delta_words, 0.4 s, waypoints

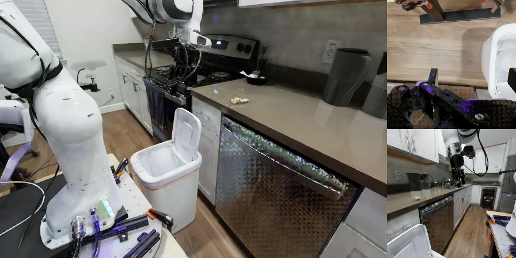R -51 229 659, -14 96 -23, -57 11 81, 88. Camera 360, 0 49 87, 100 0 0

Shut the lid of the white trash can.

R right 2 down 24 away 43 tipaway 2 ccw 11 tipright 1
